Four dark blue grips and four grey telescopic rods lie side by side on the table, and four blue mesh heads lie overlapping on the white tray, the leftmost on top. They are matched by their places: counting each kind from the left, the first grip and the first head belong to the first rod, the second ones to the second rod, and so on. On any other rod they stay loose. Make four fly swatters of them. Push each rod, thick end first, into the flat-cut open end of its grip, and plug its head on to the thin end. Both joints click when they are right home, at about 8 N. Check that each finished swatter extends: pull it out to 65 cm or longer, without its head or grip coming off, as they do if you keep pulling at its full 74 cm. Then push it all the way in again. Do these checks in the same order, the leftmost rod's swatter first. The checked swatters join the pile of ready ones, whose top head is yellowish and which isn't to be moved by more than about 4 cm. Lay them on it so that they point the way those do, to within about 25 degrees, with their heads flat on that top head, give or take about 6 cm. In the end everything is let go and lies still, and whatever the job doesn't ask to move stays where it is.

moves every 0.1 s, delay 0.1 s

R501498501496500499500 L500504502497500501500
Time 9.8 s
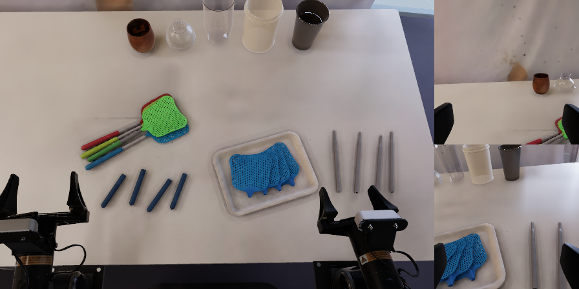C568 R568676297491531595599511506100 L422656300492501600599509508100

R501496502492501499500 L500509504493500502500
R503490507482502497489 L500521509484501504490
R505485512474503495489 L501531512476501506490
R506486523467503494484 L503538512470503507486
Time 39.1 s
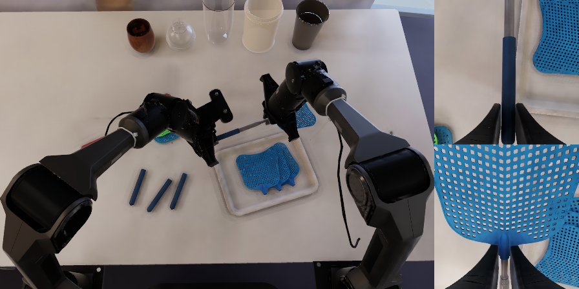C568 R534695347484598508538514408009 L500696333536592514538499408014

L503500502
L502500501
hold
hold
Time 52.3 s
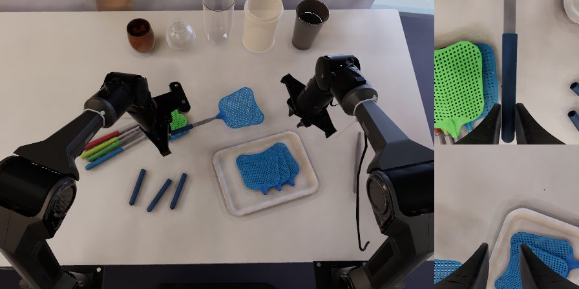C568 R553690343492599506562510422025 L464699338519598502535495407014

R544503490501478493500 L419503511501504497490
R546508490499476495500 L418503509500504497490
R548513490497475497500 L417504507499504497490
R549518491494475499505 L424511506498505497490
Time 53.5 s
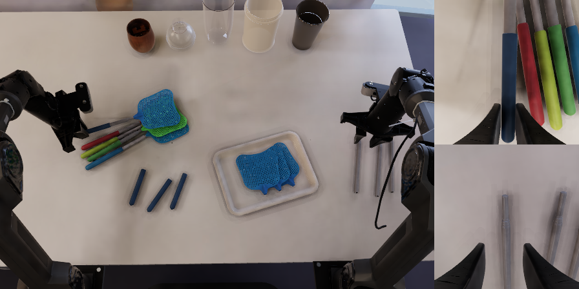C568 R594704335497599487597500477032 L416709343524597501530494405014

L503507500
L502507500
L502506500
L502505500
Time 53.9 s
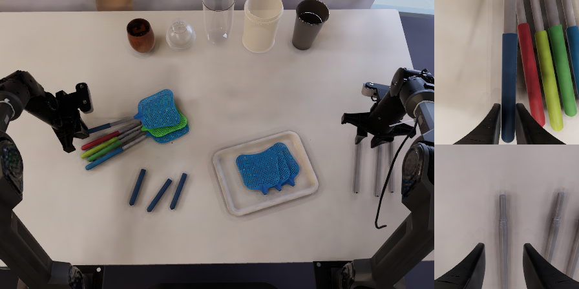C568 R595704335497599487597500477032 L417710343524597501530494405014

L501503500
hold
hold
hold
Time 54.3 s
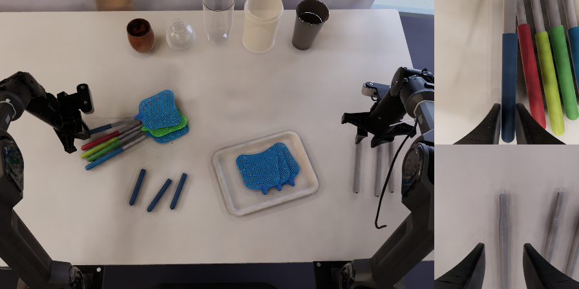C568 R595704335497599487597500477032 L417710343525597501530493405014

hold
L500500500500500500514
L500500500500500500510
L500500500500500500508
hold
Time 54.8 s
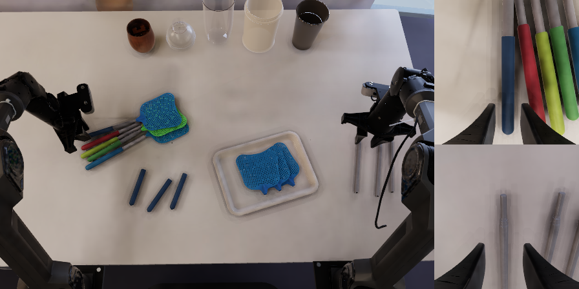C568 R595704335497599487597500478032 L417710343525597501530493405023

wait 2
L500494500
L500488499
L505474496500497501500
L509461493500494503500
L523468482499482508500
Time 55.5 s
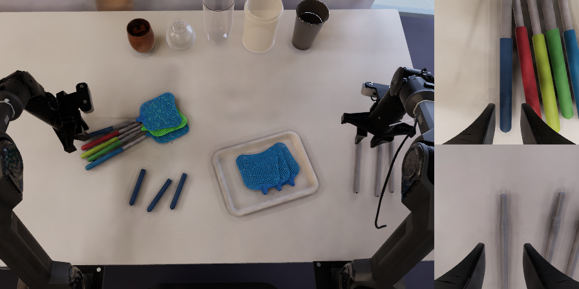C568 R595704335497599487597500478032 L418706342524597502533494406023

L537483471498471513500
L545498460501463513505
L545503458506460512505
L542504455512459507505
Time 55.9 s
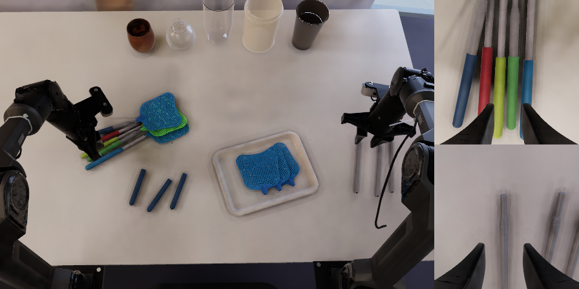C568 R595704335497599487597500478032 L432703329509600505563498422028

L540504453516459502500
L538505449518460494500
L537506446519463487500
L528504457516471485505
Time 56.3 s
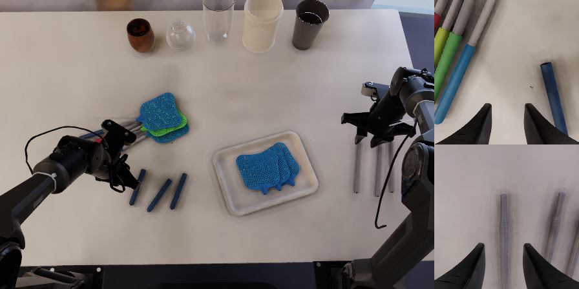C568 R595704335497599487597500478032 L445705310502597522590508457030

L522502469512479485505
L513498487508489490500
L508496497506495495500
L504495503504499498500
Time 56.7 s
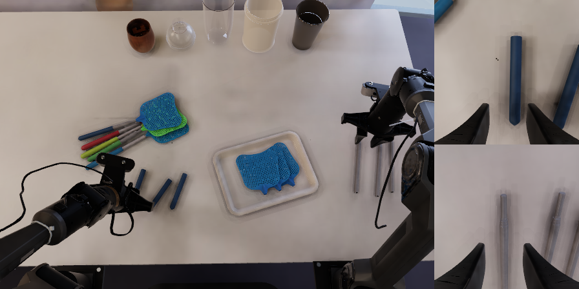C568 R595704335497599487597500478032 L449707302506595532597502475034

L503496504503500499500
L503496503
L503496503
L502497503
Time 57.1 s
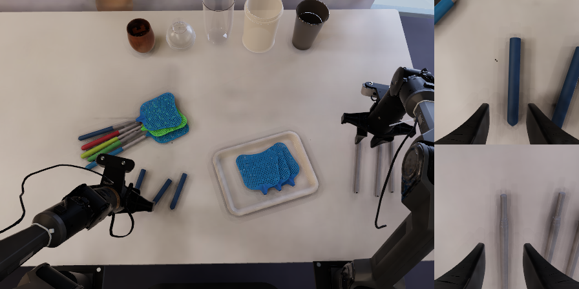C568 R595704335497599487597500478032 L449706302507594533597502476034

L502498502
L501499501
hold
hold
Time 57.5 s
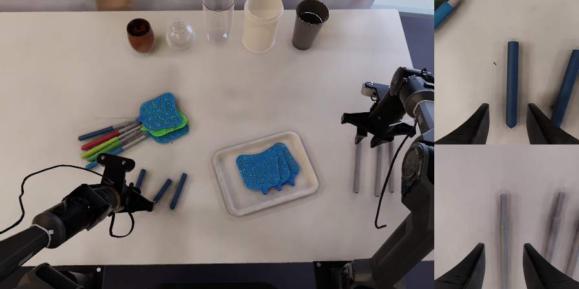C568 R595704335497599487597500478032 L450706302507594534597502475034

hold
R500503501 L501503500
R500507502 L502506500
R500514503500500501496 L503514500500501500494
R501519504 L502522498499502500494
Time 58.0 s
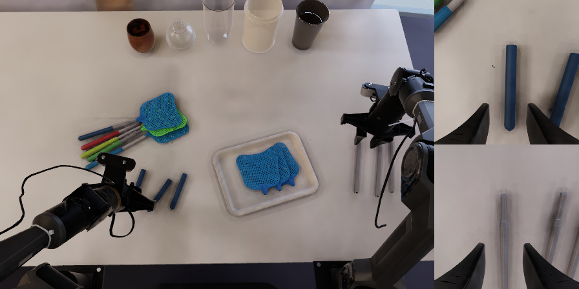C568 R594706334496599485598500478031 L451707303508593536597501475032

R501520504 L501524498
R500519503 L500521498
R500515501 L500516498
R500511501 L499512498
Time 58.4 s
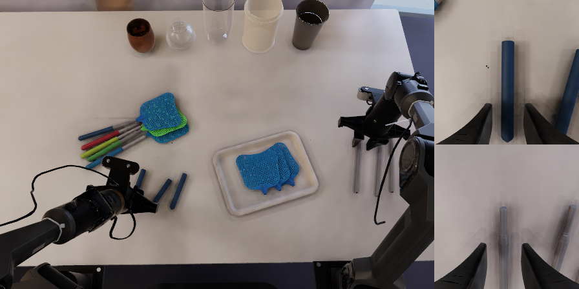C568 R595711335496599485598500478029 L451712303509593536596501473029

R500506501 L498508497
R500504500 L498506497
R499503500 L498505497
R499503500 L497505497
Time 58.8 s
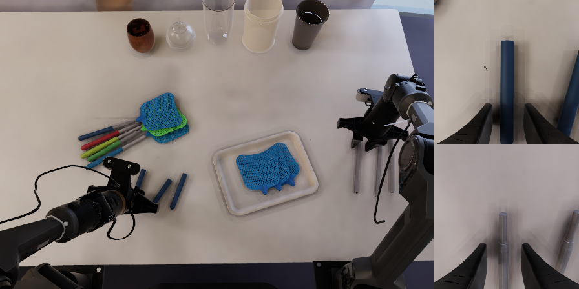C568 R595712335496599485598500478029 L451713304509593536596501473029

R500502500501500500471 L497505497498500502472
R500502500501500500471 L498504497498500501472
R499502499500500500485 L499502498499499501485
R499502499500500500493 L499502498499500501487
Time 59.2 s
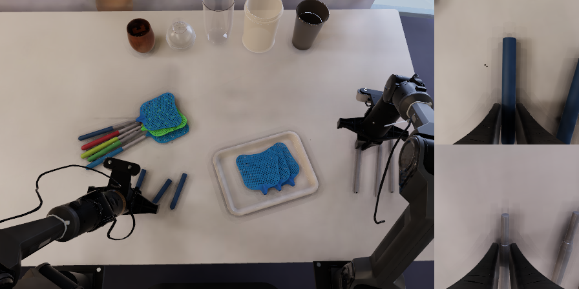C568 R595712335497599486598500478008 L451714303509593535596501474014

R499502499500500500493 L499502498499499501487
R499502499500500500493 L498501499499500501487
R499496499 L498494499
R499490499 L498487499
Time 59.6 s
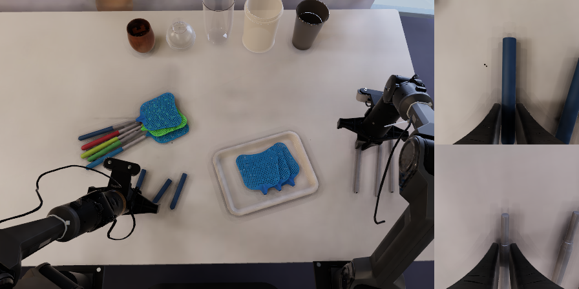C568 R595712335497599486598500478008 L451714303509593535597501474014

R496475500500502500493 L503469503499505502490
R492460502501504500493 L508451508499508501490
R471457506503513502493 L520455518499518502490
R453461511505522503493 L527468524497526502490
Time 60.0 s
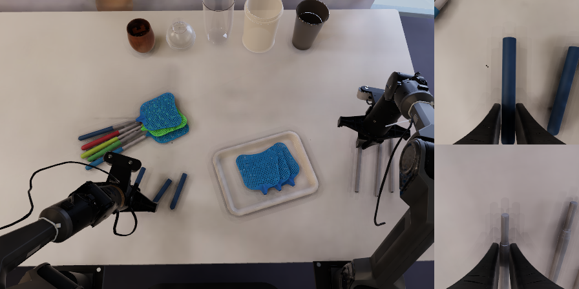C568 R593706336496599487597501475008 L453704304508595531594503465014

R437472514504529505493 L532481528497531501490
R431479514502533506493 L534487529497533500490
R429483514500534506493 L536488529499534498490
R429483515501534506493 L536488529500534497490
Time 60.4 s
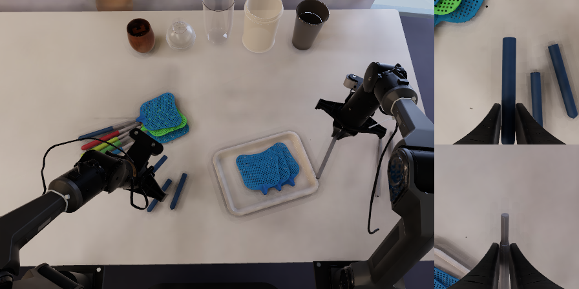C568 R571701340488599492584506446008 L464701313517596521574502433014

R430482517503534505493 L536487529502533495490
R430482518504535505493 L535486528503532493490
R433482519505534505493 L527487522503525493490
R436482520505532505493 L520489517503518494490
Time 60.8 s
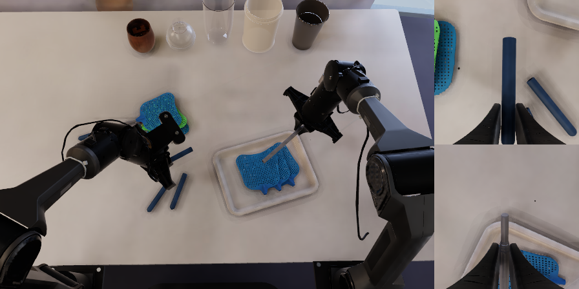C568 R548699343483599498560508420007 L475699321529595514545499411014

R451484516504525504493 L511491511502509496490
R465487513503519503493 L506492507501504497490
R482491509502511502493 L502493505
R492492507502506501493 L501493504
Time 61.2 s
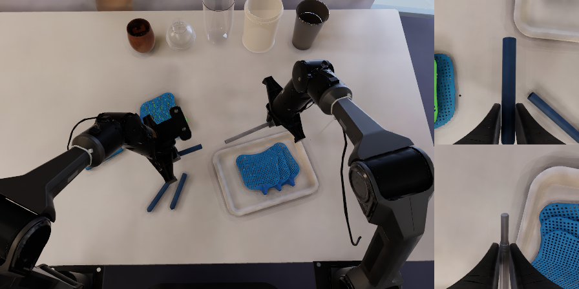C568 R534697346481598504539512409007 L477698323532594512537499407014

R498493505502502501493 L501493504
R499493505 L501493504
R499493505 L501494504
R499493504 L501495503
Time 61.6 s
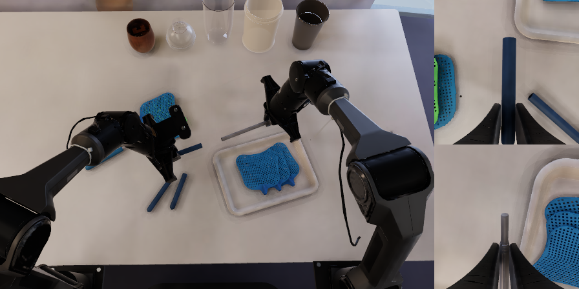C568 R534696347481598505538513409007 L477698324533594512538499407014

R499493503 L501496501
R500495502 L500497500
R500496500 L500498500
R500497500
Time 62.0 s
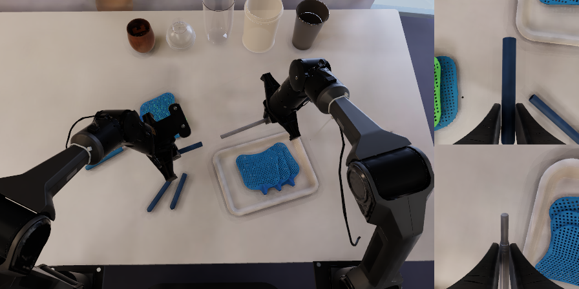C568 R533695348480598507538514409007 L477697324533594512538499407014

hold
hold
hold
hold
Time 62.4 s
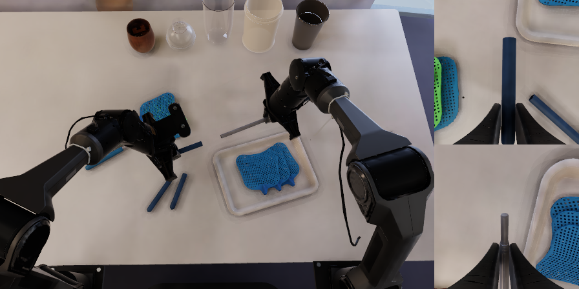C568 R533695348480598507538514409008 L477697324533593513538499407014

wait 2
L502500501
L504500502
L509500504
L513501505
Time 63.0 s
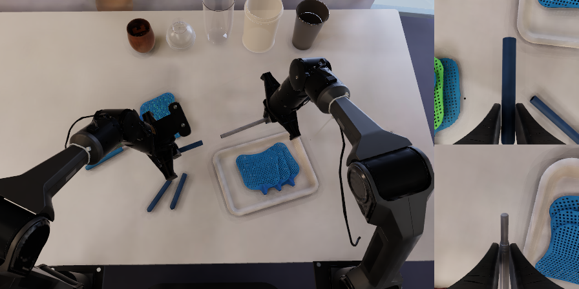C568 R533695348480598507538514409008 L478696325534593514538500407014

L517503505
L517505504
L513506503
L509506502
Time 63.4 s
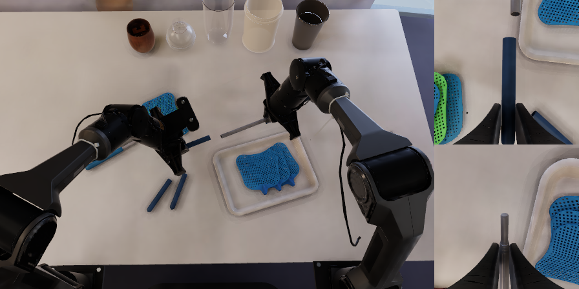C568 R534695348480598507538514409008 L483695328535593514538500408014

L505506500
L503506499
L501506498
L501506498
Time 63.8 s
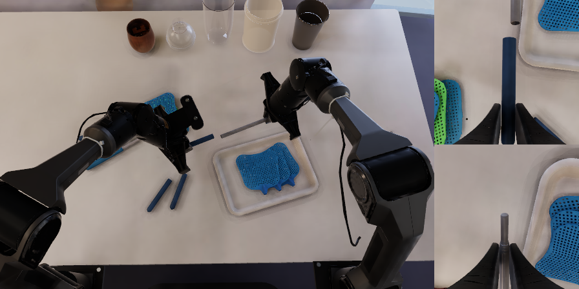C568 R534695348480598507538514409008 L484695328535593514539500408014

L501506498
L501506498
L500505499
L500503500
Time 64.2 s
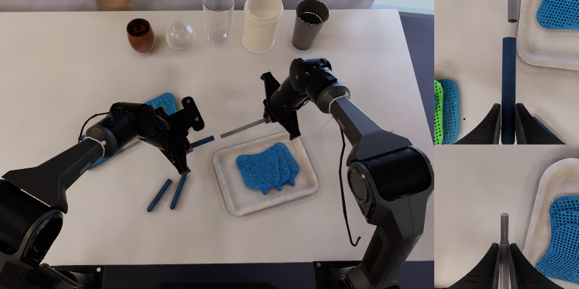C568 R534695348480598507538514409008 L484696327534593513538499407014

hold
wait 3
L502500500
L505500500
L506500500
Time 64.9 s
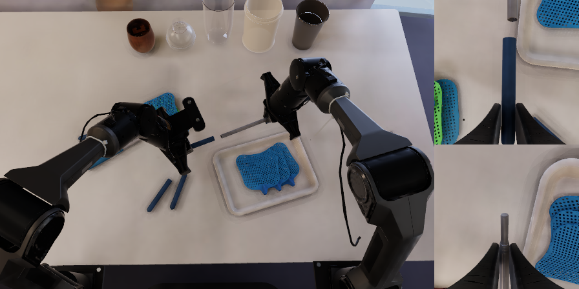C568 R534695348480598507538514409008 L485697328533593513538499407014

L506500500
L503500500
hold
hold
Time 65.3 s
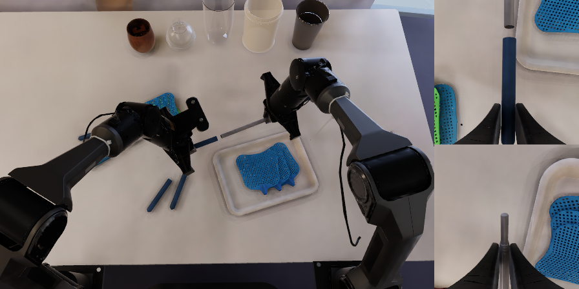C568 R534695348480598507538514409008 L486697327533593512538499407014

hold
L503500502
L506500503
L505500502
L505500502
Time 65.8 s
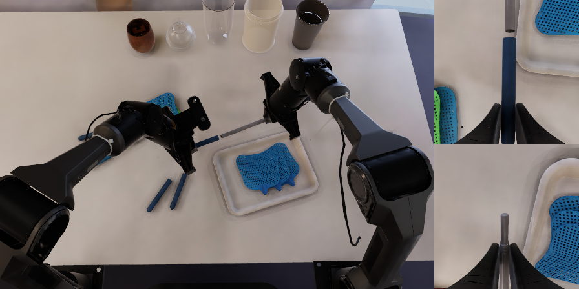C568 R534695348480598507538514409008 L488697328533593512538499407014

L506500502
L505500502
L502499501
hold
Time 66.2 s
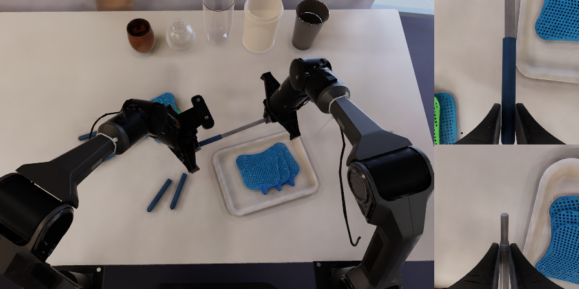C568 R534695348480598507538514409008 L489697329533594512538499407014

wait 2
L502500501
L503500502
L506500503501499499490
L509501503501500498490
L515500506501500497490
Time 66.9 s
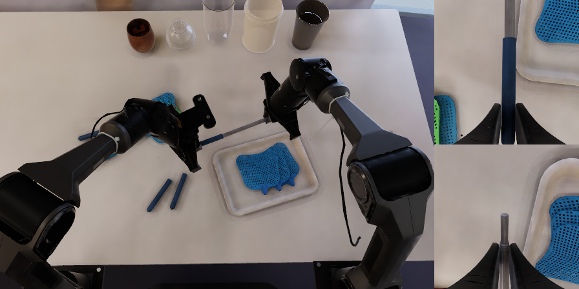C568 R534695348480598507538514409008 L490697329533594512538499407014

L521500510502500497490
L529498512502499497490
L533497514501499498490
L534497515
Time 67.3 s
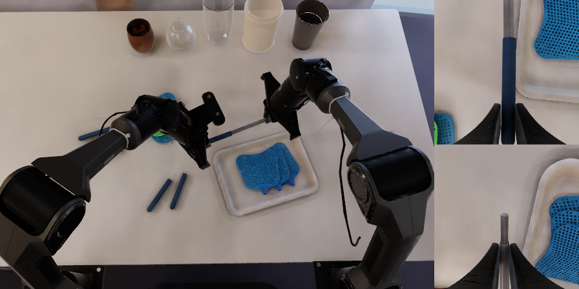C568 R534695348480598507538514409008 L498697332535593513538499407014

L533497514
L528497511
L522497509
L513498505
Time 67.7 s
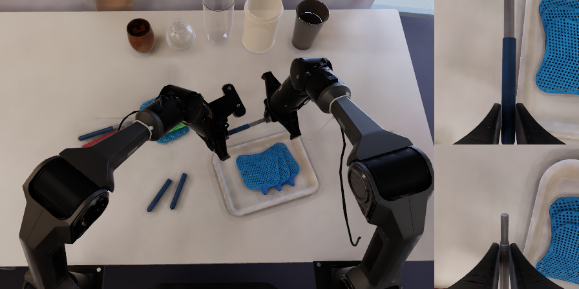C568 R534695348480598507538514408008 L508697337535593513538499407014

L506498503
L502498501
L501498501
L501499501
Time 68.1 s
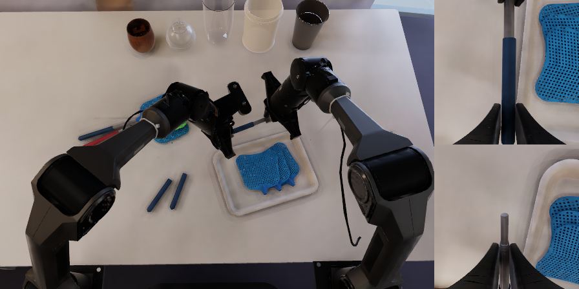C568 R534695348480598507538514408008 L509697337535593513538499407014

L501499501
hold
L501499501
L501499501
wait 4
R500501500500500500522
R500501500500500500522
R500501500500500500516
hold
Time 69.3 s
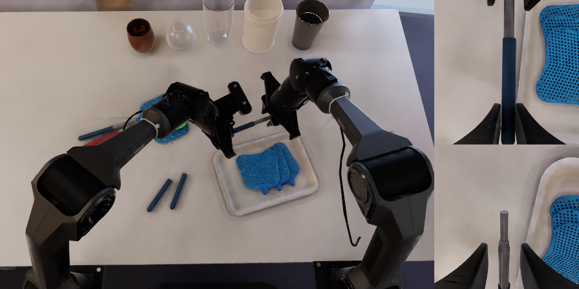C568 R533695348480598507538514409028 L509697337535593513538499407014

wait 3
R506498502 L496500498
R512495504 L492500497
R522489501500494499500 L482501493
R529484499500488498500 L474500489
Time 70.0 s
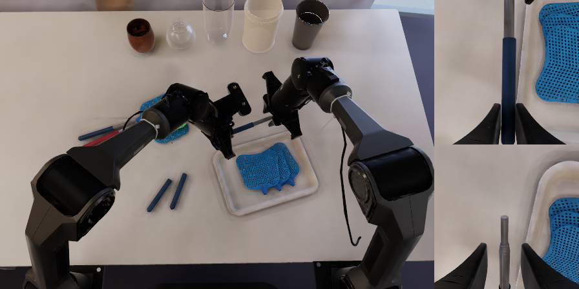C568 R536694348480598506538514409028 L508698336534593513537499407014

R518489481500475496500 L467499488
R503497466501465495500 L465498488
R493506454501458494500 L465499488
R489511449500456493500 L466499488
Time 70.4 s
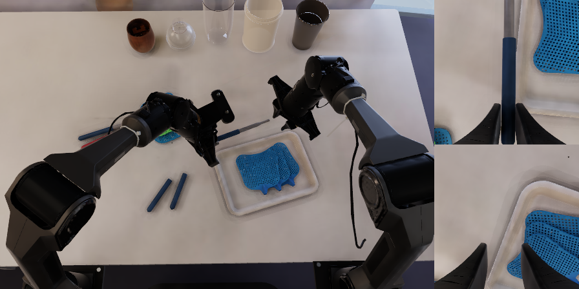C568 R539692339482598500565511424028 L497697331535593513537499407014

R488511450501456493500 L473499491
R488511452502456494500 L480499493
R488511454503456494500 L489498496
R488511455503456495500 L494499498
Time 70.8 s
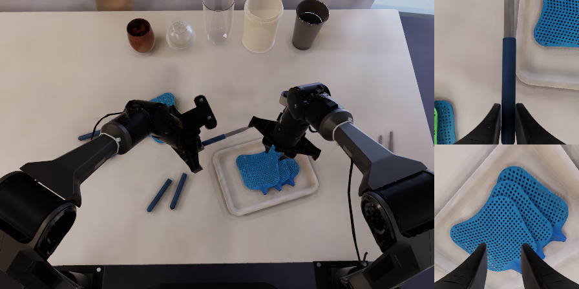C568 R535696320490599491593506464028 L490697329535593513537499407014

R488510456503457495500 L496499499
R488510458503458495500 L497499499
R491508469503467496500 L497499499
R494506479502476497500 L497499499
